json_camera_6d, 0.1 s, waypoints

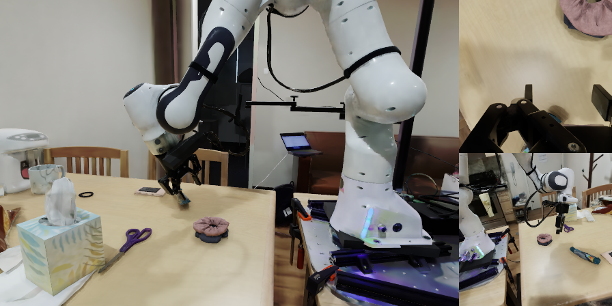R -124 120 776, 35 81 47, -60 58 -56, 67. Camera 387, 2 -98 -22
{"arm": {"position": [-0.124, 0.120, 0.776], "rotation": [0.725, 0.091, -0.683, -0.596, 0.580, -0.555], "gripper": 0.067}}

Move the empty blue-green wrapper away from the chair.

{"arm": {"position": [-0.143, 0.111, 0.816], "rotation": [0.661, 0.133, -0.739, -0.704, 0.450, -0.549], "gripper": 0.068}}
